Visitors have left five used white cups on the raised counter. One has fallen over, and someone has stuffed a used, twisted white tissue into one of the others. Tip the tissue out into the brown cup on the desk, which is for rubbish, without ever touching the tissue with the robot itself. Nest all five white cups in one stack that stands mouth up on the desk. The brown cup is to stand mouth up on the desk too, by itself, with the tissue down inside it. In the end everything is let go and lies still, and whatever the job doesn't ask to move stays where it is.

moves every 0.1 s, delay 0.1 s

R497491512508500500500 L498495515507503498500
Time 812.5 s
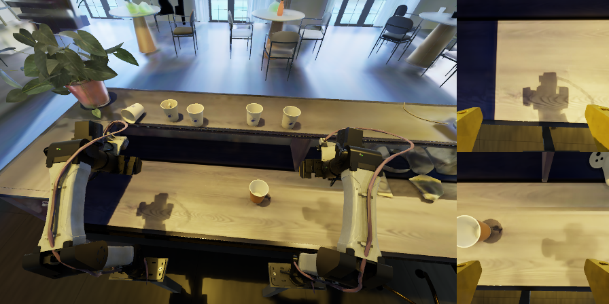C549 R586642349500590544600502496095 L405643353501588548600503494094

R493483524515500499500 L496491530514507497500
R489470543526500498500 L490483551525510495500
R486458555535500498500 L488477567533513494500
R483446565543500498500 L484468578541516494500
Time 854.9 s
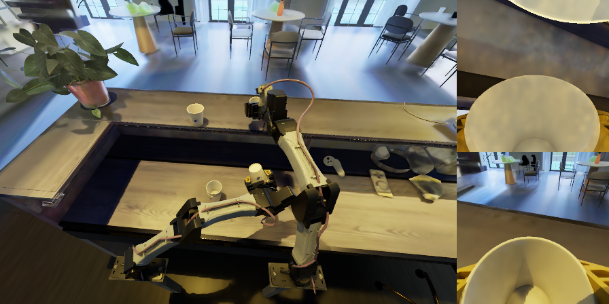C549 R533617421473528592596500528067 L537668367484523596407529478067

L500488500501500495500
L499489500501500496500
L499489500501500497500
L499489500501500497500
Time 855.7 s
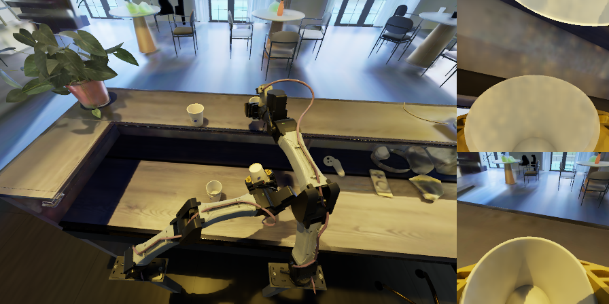C549 R533617421473528592596500528067 L537668368485522596408531478067

L485459487502499444500
L478451495502495428500
L478455499500492422500
L481466500498492422500
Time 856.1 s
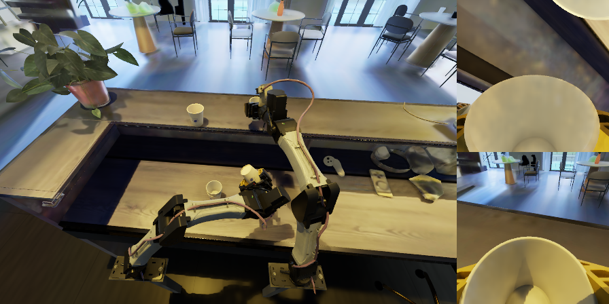C549 R533617421473528592596500528067 L529662364492525597428565477067

L481480502491493426500
L481488501486494429500
L480487501478496431500
L480483501472498432500
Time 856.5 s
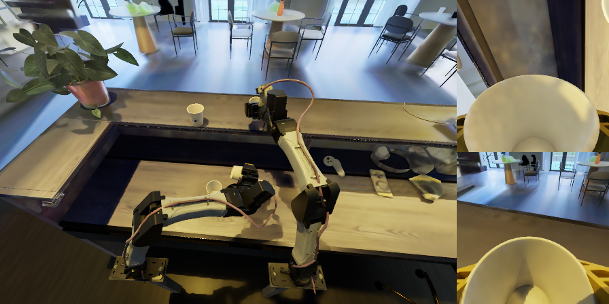C549 R533617421473528592596500528067 L519660364502533595482593468067

L482479502470501432500
L485477501469503432500
L488479499468505433500
L492478498468507433500
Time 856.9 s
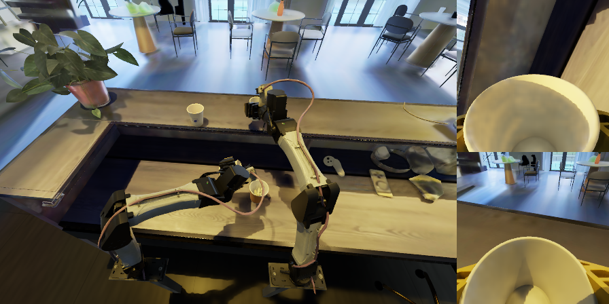C549 R533617421473528592596500528067 L507657367524547585538576447067

L490475498470509435500
L488471499472509436500
L488476500479508445500
L488481502484507453500
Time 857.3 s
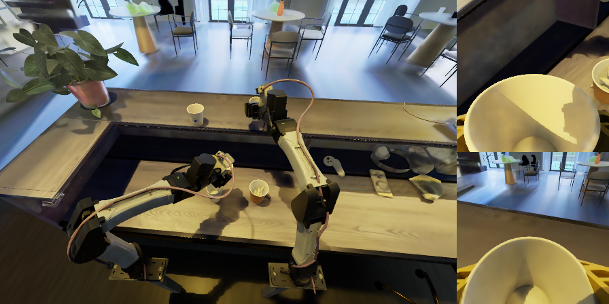C549 R533617421473528592596500528067 L497658369551546573570527434067

L492509500490504473500
L493532498494502490500
L499523497498502497500
L504505498501502497500
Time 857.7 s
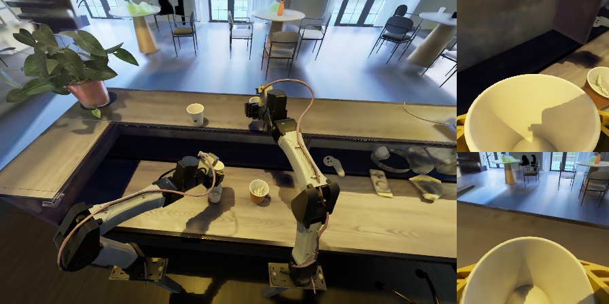C549 R533617421473528592596500528067 L490667370559544568574503433067

L508489501504502494500
L508486501504502494500
L506488501503501495500
L506491501502501496500
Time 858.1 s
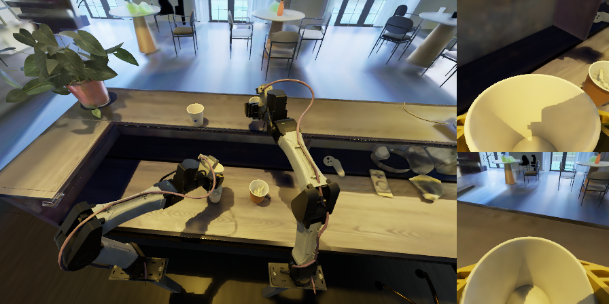C549 R533617421473528592596500528067 L490669370559544568574503433067

L505491500502501496500
L505491501502501496500
L505491501502501496500
L505491500502501496500
L505491501502501496500
L505491501502501496500
L505491501502501496500
L505491500502501496500
L505491500502501496500
L505492500502501496500
L505493500502501497500
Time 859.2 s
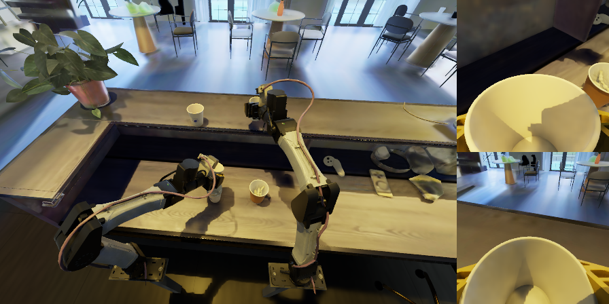C549 R533617421473528592596500528067 L490668370559543568574503433067

L504493500501501497500
L504494499501502497500
L504495499501502497500
L504495499501501497500
L504495499501501498500
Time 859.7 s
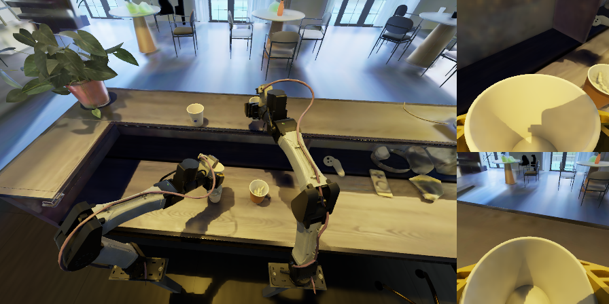C549 R533617421473528592596500528067 L490668370560542568574503433067

L504495500
L504495500
L503495500
L503495500
L504495500
L504495500
L503496502508492498500
L503498505514483498500
L505508502515482498500
L504515502514483497500
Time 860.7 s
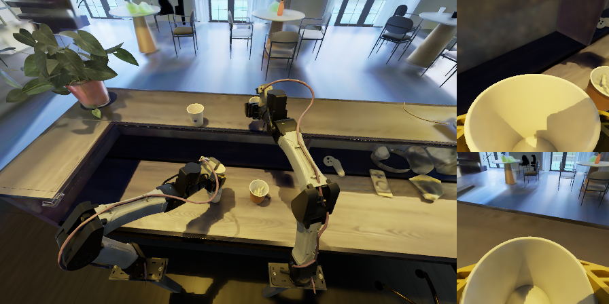C549 R533617421473528592596500528067 L492669369556539574578507437067

L502513505513489492500
L503508505512494488500
L500492503516497479500
L499479499521499471500
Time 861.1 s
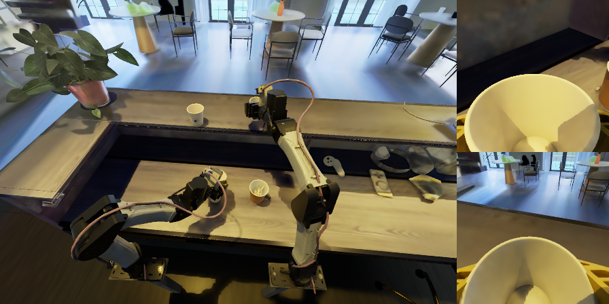C549 R533617421473528592596500528067 L492680368549532581583512446067

L496478496523500469500
L495479494523500469500
L496491495517500477500
L497500496512500484500
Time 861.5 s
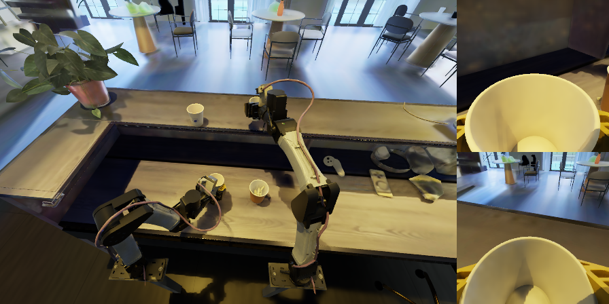C549 R533617421473528592596500528067 L490686367552511585585505447067

L500497497507500489500
L501502497503501495500
L502503497500502499528
L502503497500502499528
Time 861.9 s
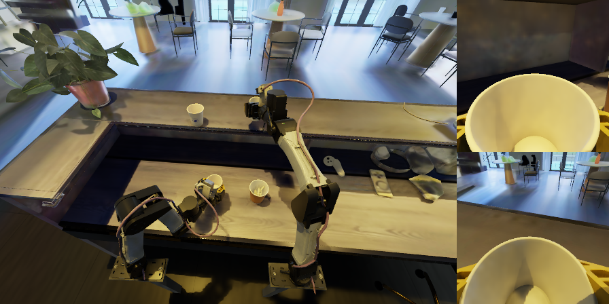C549 R533617421473528592596500528067 L489686367551500586586502449072

L502505497499501501517
L502508497498501502500
L499497493497501503500
L496488489496502504500
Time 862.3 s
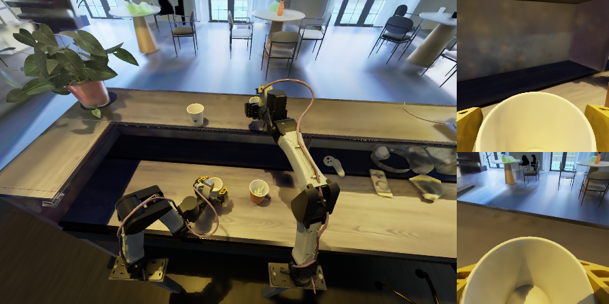C549 R533617421473528592596500528067 L489687367551501586586502449094

L492468491495502504500
L490451497496502502500
L484448513493501504500
L481454528490500507500
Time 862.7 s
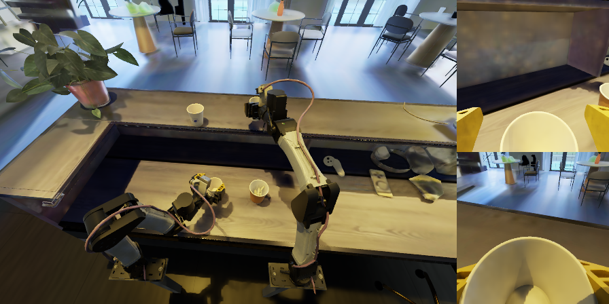C549 R533617421473528592596500528067 L486674365552501586586501448094

L478456539488499509500
L479458540487499509500
L481467541484500510500
L482474543483500511500
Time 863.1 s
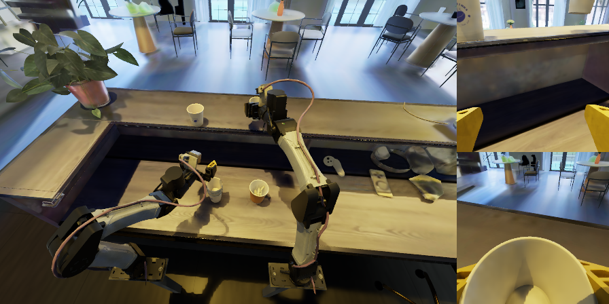C549 R533617421473528592596500528067 L476652379545505589589501455094

L481471542484500510500
L481468542484500510500
L480464540486499508500
L480458538489499507500
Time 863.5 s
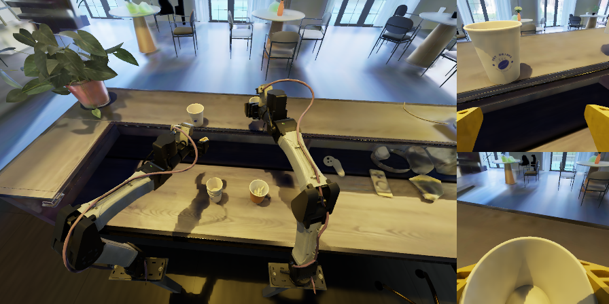C549 R533617421473528592596500528067 L467635395539516591592501460094

L484467528492499505500
L488477520494498503500
L495495508495500503500
L500503503496501502500
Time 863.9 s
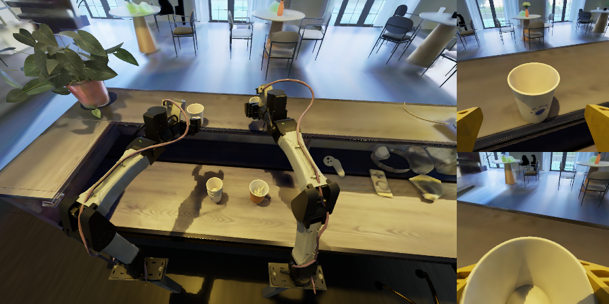C549 R533617421473528592596500528067 L460621405534520592594501465094

L501504500497502502500
hold
L501497500
L501495501
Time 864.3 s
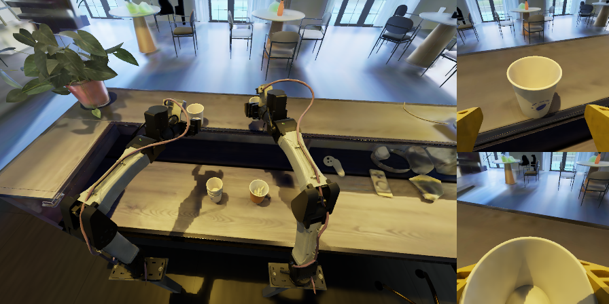C549 R533617421473528592596500528067 L460623405534524591594501465094

L501494501
L502494501
L502493501
L502494501
L502493501
L502493501
L502493501
R488504492500496499500 L507491511503502500500
R476509484500492497500 L512488522505502499500
R463520469497488495500 L515493530504502499500
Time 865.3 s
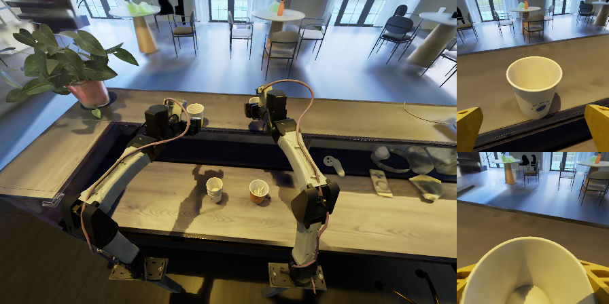C549 R532619421472529592596500529067 L461623407534524591593502464094

R454517456497485495500 L515500533503502499500
R451512446498484495500 L515502533503502500500
R448520442495483495500 L514499532503501499500
R448534443491484493500 L513497528503501499500
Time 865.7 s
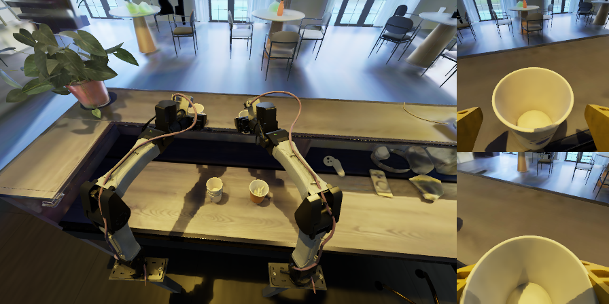C549 R520628409463535586591495541067 L465626418535525590593502463094

R449547445487484492500 L511496525503501499500
R449560444484484490500 L507496515
R452562444483485489500 L505496509
R458547444487486491500 L502495504502501500469
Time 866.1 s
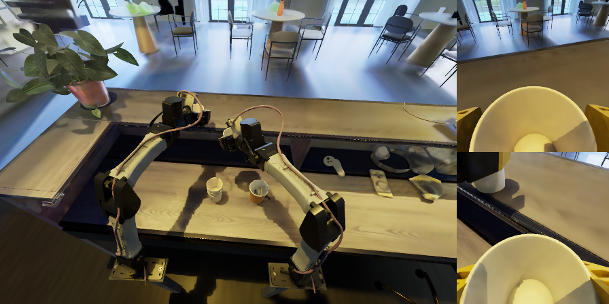C549 R503642392452548574582493557067 L468628425535525590593502463094

R460532444491487493500 L502494503502501500469
R460531450492488494500 L502497502501501500483
R460538456492489494500 L502501502499501501500
R472536471495493497500 L501494501
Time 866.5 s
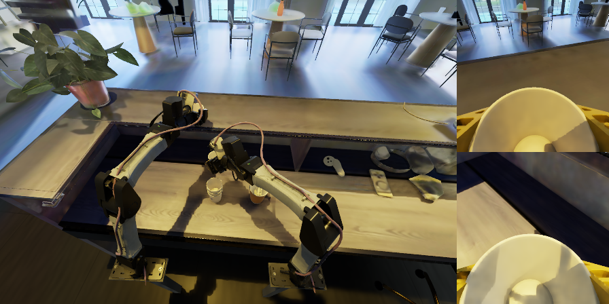C549 R488656375446560559570494571067 L468627425535524590593502463068

R482534483498496499500 L501487500497501501500
R491531495501499502500 L500475499500500500506
R494527502504501504500 L499468498502500499500
R496512504509502509500 L499480498
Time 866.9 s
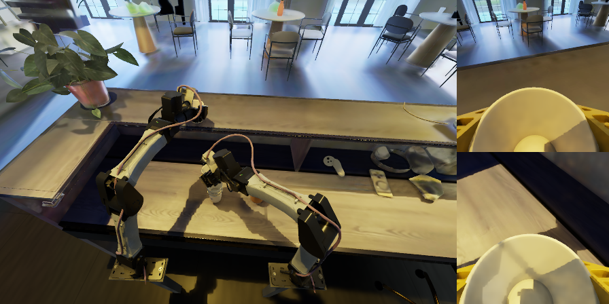C549 R482668367444563553565495576067 L468621426535524591593502463068

R496499505513502513500 L500494500
R498486502519501519500 L501506501497500501500
R499473500525501524500 L501508502497500501500
R502479497525501524500 L501505502
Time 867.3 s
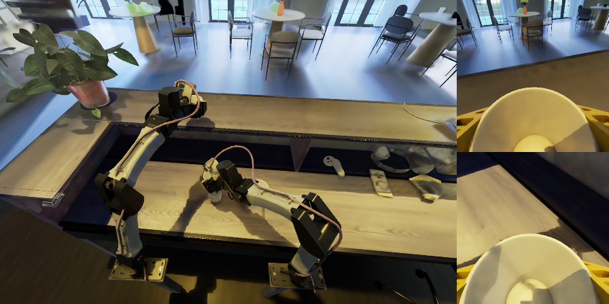C549 R483677367439555558566494575067 L468617425535523591593502463068

R502488497523501523500
R501501498516501516500 L500498501
R500510499510501511500 L500498501
R500511500504501505500 L501498501
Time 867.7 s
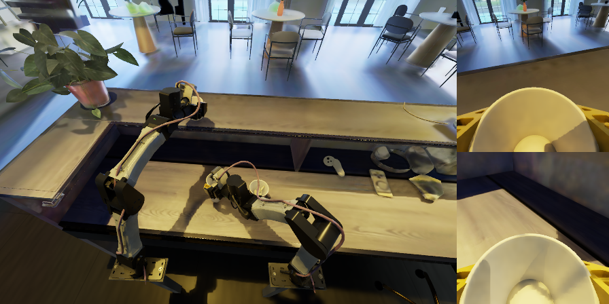C549 R485680365432533565567493574067 L468618425535524590593502463068

R502515498500501500500 L501498501
R502516498497501498528 L500498501
R502517498496501497528 L501498501
R503519498495501496517 L501498501
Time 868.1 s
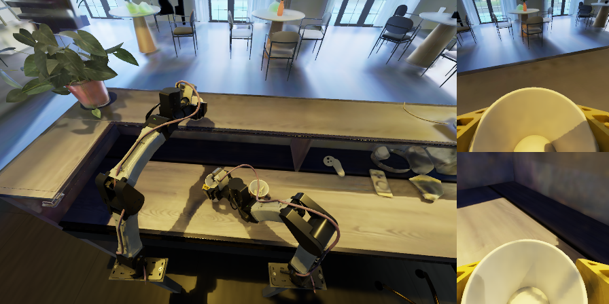C549 R485680365431528566568493573086 L468618425535524590593502463068

R503517497495501496500 L501498501
R507501493496501496500 L500498501
R511486489496501496500 L501498501
R524468489495504497500 L501498501
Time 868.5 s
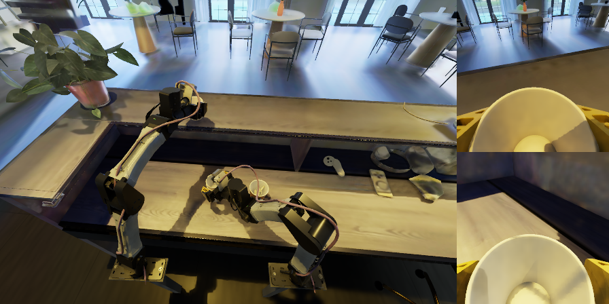C549 R486682364431531566567493574094 L468618425535524590593502463068

R535452491496508498500 L500498501
R554456491492513497500
R568468491488518495500
R577476489485521494500
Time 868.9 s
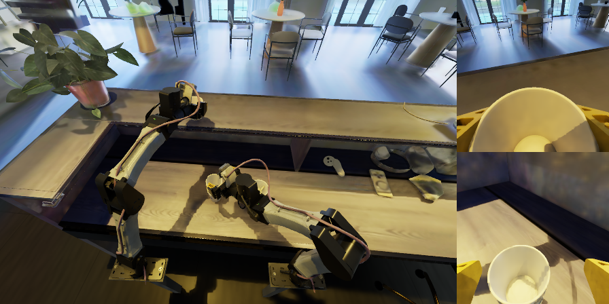C549 R496667361435532570572494569094 L468618425535524590593502463067

R578480485483521494500
R578479484483521495500
R578479482483520495500
R575478481483519496500
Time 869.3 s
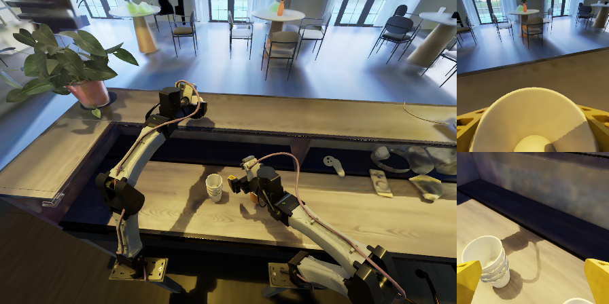C549 R520655359452540578585498553094 L468618425535524591593502463067

R572478479483517496500
R567477480485515497500
R563477480487514497500
R549481486490512498500
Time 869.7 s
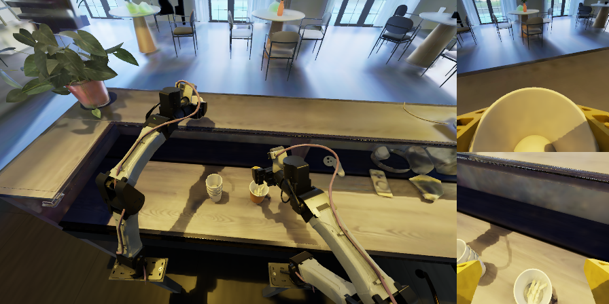C549 R544643359472548583595501532094 L468618425535524591593502463067

R536484491494510499500
R518494493495504499500
R506501495496501499500
R501502495497499499500
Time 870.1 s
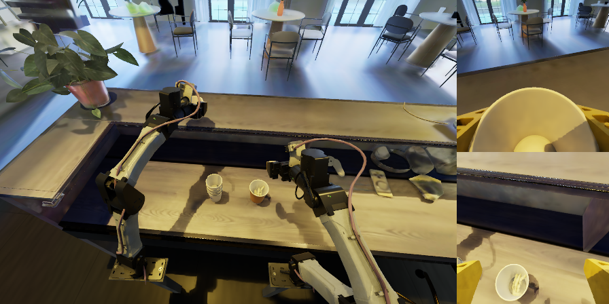C549 R556637358482551584598501521094 L468618425535524591593502463067

R500499495
R500498495
R500498496
R500497496
R500497496
R500497496
R500497496
R500497496
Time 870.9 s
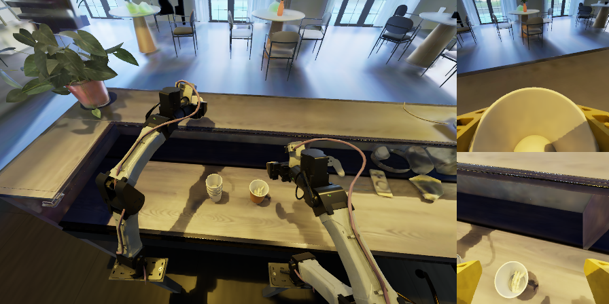C549 R556638358482553583598501521094 L468618425535524591593502463067

R500497496
R500496497
R500497498
R500497498
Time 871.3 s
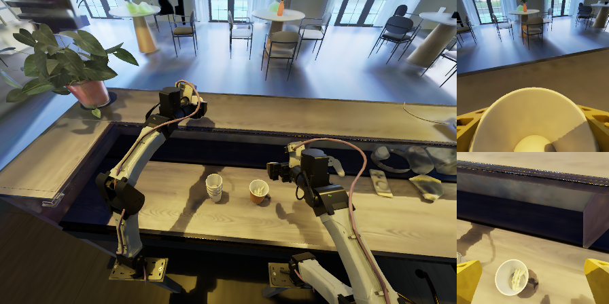C549 R556638357481554582598501522094 L468618425535524591593502463067

R500497499
R500497499
R500497499
R500497499
R500497499
R500497499
R500497499
R500498499
R500498499
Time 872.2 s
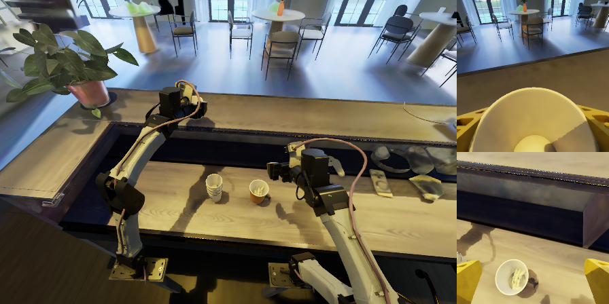C549 R556638357481554582598500522094 L468618425535524591593502463067

hold
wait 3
L507500485499502501500
L513500471498505503500
L519509451495508505500
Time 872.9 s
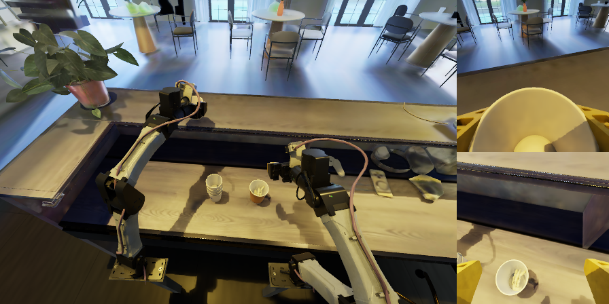C549 R556637357481553583598500522094 L468619425535525590593502463067

L524509434494510506500
L525509423494512506500
L523510422495512506500
L520521426495511507500
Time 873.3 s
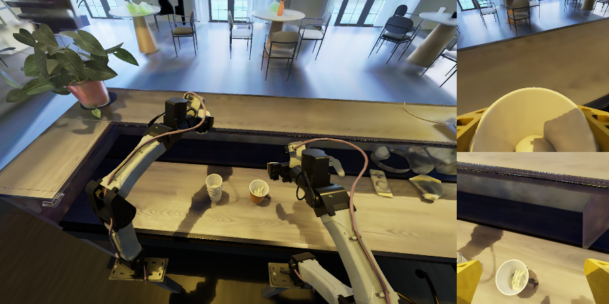C549 R556637357481553583598500522094 L477626408543535583588503453067

L520532431494511507500
L520541437493511507500
L520544442494511506500
L517542449495510504500
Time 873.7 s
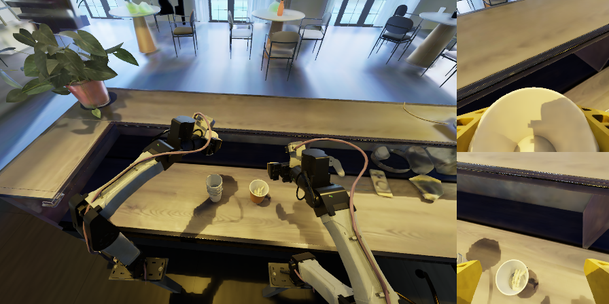C549 R556637357481553583598500522094 L487637386552546572580503440067

L516538453497509502500
L512527468500506499500
L509519479503503496500
L505513491506501493500
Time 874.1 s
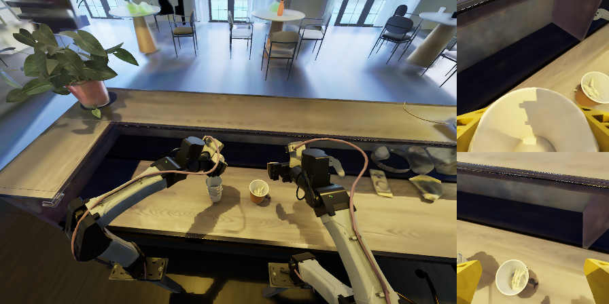C549 R556637357481553583598500522094 L493654373556556562573502432067

L503512496508500492500
L503506499511499489500
L504500500514499486500
L501489498520499479500
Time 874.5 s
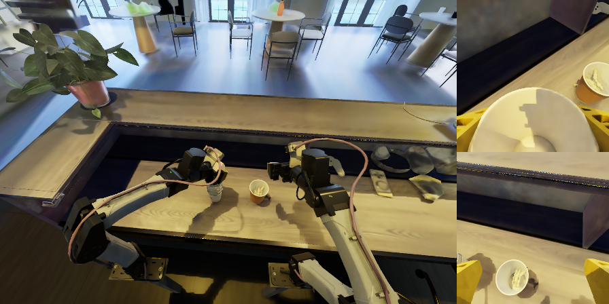C549 R556637357481553583598500522094 L493665371558553562573502431067

L499479496526499474500
L496486494525499474500
L497494494524499476500
L497503495517499483500
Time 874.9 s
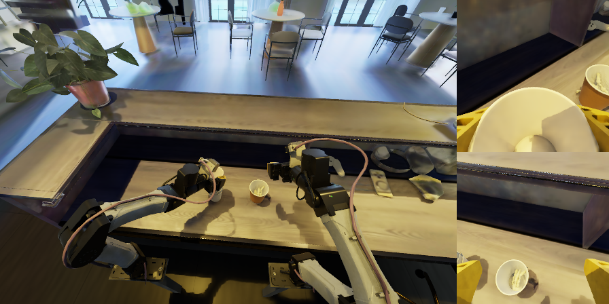C549 R556637357481553583598500522094 L492672370564534569573502432067

L498512496511499489500
L499507497506499494500
L497507496503499498500
L497508495500499500527
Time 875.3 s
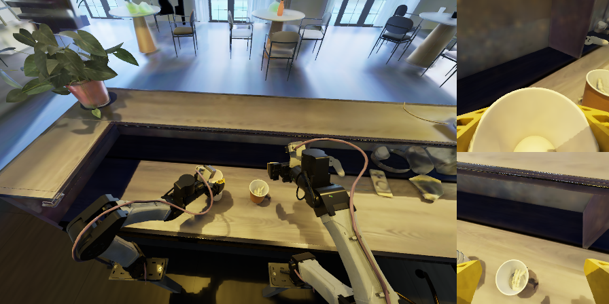C549 R556637357481553583598500522094 L492676369566521572573502432068

L497509495500499501527
L497510495499499502516
L496511494498500502500
L493494491
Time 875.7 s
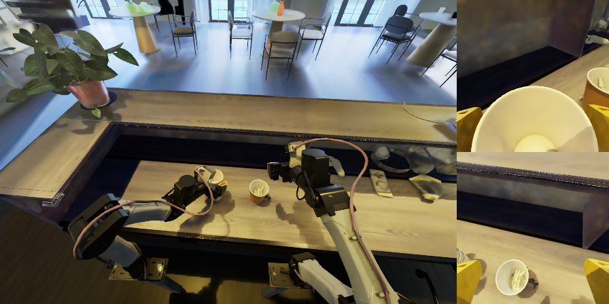C549 R556637357481553583598500522094 L491677369566521572573502432093

L490478487
L476468486496497504500
L465460487494494505500
L450462487489490509500
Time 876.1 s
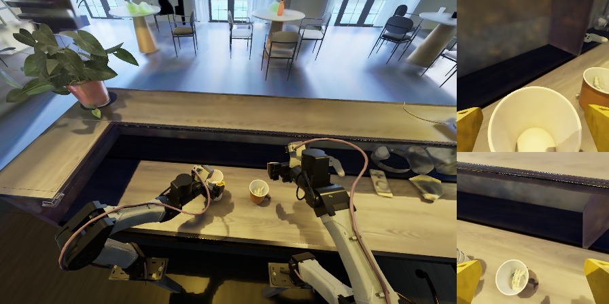C549 R556637357481553583598500522094 L488670366566524572573502432093

L437471487483487513500
L429476486480485515500
L427478484478484516500
L432479485480486515500
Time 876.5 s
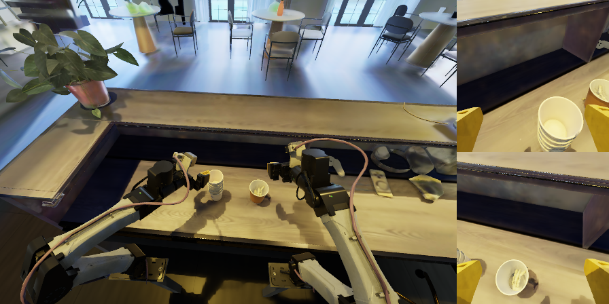C549 R556637357481553583598500522094 L471650364555532577581500442093

L438478485482488514500
L455486491486490510500
L471492497490493507500
L487505497492497505500
